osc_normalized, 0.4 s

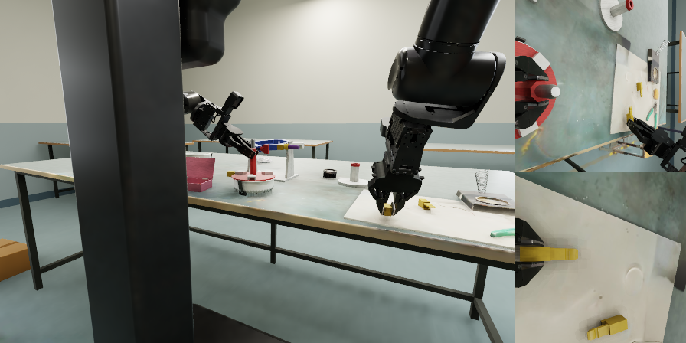R 156 -449 27, 49 10 -87, 20 -98 0, 16. L 246 -44 122, 8 -82 -57, -100 -9 0, 20. Camera -479 -451 212, 87 47 -18, 47 -88 0

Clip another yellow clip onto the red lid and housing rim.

[-0.031, 0.260, 0.099, 0.000, -0.001, 0.054, 1.00, -0.001, -0.002, 0.002, 0.000, 0.000, 0.000, 1.00]
